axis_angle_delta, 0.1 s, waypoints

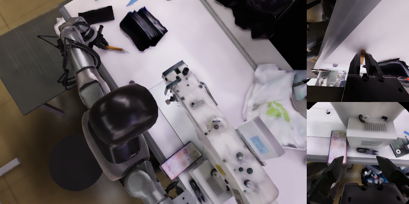R 76 -264 93, 67 6 -74, 9 -100 0, 81. L 119 388 12, 34 -34 -88, 70 71 0, 11. Camera 55 -92 1051, 10 16 -98, 85 -53 0

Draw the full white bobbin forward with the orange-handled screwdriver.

right position: 0.0 0.1 0.0; rotation: -0.19 -0.93 -0.32 0.1; gripper: 8.2
left position: -0.1 -0.4 1.0; rotation: 0.37 0.68 0.63 2.3; gripper: 0.0
